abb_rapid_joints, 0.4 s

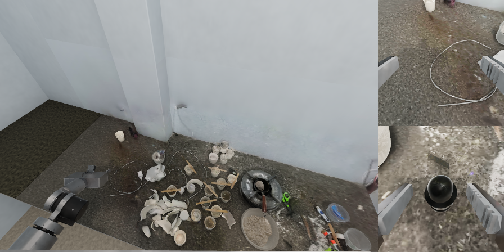R joints 95 -51 -21 75 -45 -68 -30, 171 -463 60, 63 -14 -77, -21 -98 0, 51. L joints -79 -90 105 -99 23 43 -25, 501 445 216, 74 4 -67, 3 -100 -2, 77. Torso joints 198. Base. Camera 81 -1 956, 71 0 -71, 0 -100 0
T_ROB_R: MoveAbsJ [95.3,-50.9,-21.0,74.8,-45.4,-68.5,-30.0], vmax, fine, tool0;
T_ROB_R: g_MoveTo 50.6;
T_ROB_L: MoveAbsJ [-78.7,-90.4,105.2,-98.5,22.9,42.7,-25.1], vmax, fine, tool0;
T_ROB_L: g_MoveTo 77.5;
Set_torso [197.9];
Set_base [0.0,0.0,0.0];

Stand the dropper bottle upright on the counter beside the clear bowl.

T_ROB_R: MoveAbsJ [95.0,-49.8,-20.8,77.8,-45.5,-69.7,-31.2], vmax, fine, tool0;
T_ROB_R: g_MoveTo 49.1;
